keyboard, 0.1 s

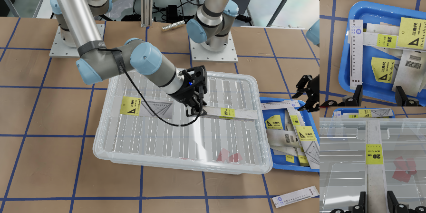R 190 622 350, 67 74 -6, -8 -1 -100, 34. L 581 659 407, 1 100 6, 11 6 -99, 51. Camera 830, 5 87 49, 100 -6 0

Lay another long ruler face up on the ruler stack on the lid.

R> x34 L> d2 f17 w10
